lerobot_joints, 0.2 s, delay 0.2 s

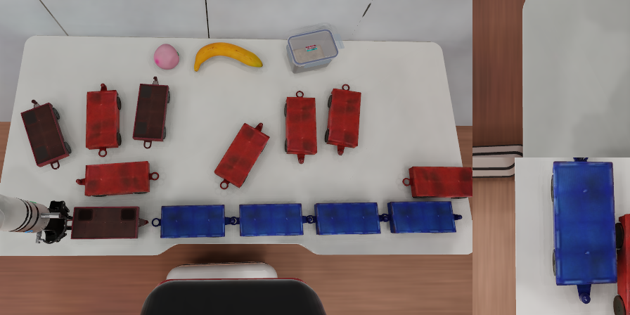R joints 7 52 -120 -50 -75 -62 52, 205 -597 114, 9 -1 -100, 100 -1 9, 35. L joints -27 -58 156 97 110 46 47, 210 359 41, 0 0 -100, 100 -2 0, 18. Camera 149 -8 858, 25 -3 -97, -2 -100 3
{"right_j1.pos": 6.7, "right_j2.pos": 51.8, "right_j3.pos": -120.0, "right_j4.pos": -50.0, "right_j5.pos": -75.1, "right_j6.pos": -62.0, "right_j7.pos": 52.2, "right_grip.pos": 55, "left_j1.pos": -27.2, "left_j2.pos": -58.3, "left_j3.pos": 155.9, "left_j4.pos": 97.3, "left_j5.pos": 110.2, "left_j6.pos": 45.8, "left_j7.pos": 47.4, "left_grip.pos": 29}

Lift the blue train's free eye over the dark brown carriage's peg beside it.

{"right_j1.pos": 5.2, "right_j2.pos": 50.2, "right_j3.pos": -120.8, "right_j4.pos": -57.6, "right_j5.pos": -76.1, "right_j6.pos": -60.4, "right_j7.pos": 58.1, "right_grip.pos": 56, "left_j1.pos": -27.2, "left_j2.pos": -58.4, "left_j3.pos": 155.9, "left_j4.pos": 97.2, "left_j5.pos": 110.4, "left_j6.pos": 45.8, "left_j7.pos": 47.3, "left_grip.pos": 0}
